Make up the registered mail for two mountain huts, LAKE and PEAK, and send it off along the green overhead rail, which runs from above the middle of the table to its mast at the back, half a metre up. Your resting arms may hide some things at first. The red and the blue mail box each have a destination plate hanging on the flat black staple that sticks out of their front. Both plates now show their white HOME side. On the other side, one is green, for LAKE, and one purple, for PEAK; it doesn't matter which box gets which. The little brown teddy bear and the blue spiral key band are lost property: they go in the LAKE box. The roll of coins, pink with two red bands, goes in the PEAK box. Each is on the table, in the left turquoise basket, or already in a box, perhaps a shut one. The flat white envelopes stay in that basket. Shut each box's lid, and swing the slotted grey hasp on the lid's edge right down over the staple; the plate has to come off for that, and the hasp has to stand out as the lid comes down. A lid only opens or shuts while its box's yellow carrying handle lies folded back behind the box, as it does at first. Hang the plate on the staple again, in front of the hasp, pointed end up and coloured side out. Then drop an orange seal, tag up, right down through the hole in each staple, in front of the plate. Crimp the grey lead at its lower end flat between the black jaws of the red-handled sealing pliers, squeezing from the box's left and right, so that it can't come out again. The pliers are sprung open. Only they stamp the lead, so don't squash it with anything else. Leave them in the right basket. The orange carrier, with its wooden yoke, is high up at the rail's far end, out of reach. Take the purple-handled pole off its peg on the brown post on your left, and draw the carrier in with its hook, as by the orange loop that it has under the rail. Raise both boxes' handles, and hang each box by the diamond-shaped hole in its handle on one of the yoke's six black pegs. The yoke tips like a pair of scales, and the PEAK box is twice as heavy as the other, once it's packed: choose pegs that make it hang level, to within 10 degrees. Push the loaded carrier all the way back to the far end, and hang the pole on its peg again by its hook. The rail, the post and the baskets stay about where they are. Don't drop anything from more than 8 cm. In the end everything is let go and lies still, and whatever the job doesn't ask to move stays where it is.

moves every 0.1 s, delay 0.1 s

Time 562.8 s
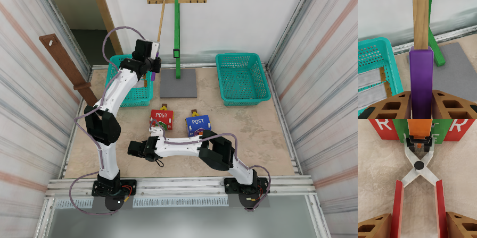C561 R472729342503583556600498498041 L470673429519562576597503474016

R500500501500500500460
R500500501500500500467
R500500501500500500467
R500500501500500500467
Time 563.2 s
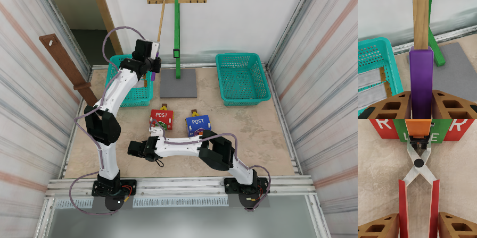C561 R472729342503583556600498498034 L470673429519562576597503474016

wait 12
R500500500500500500514
hold
hold
R500499499500500500487
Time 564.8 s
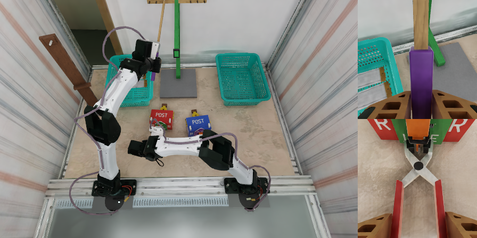C561 R472729343503583556600498498047 L470673429519562576597503474016

R499499498500500500487
R499500498500500500492
R499499498
R499499498
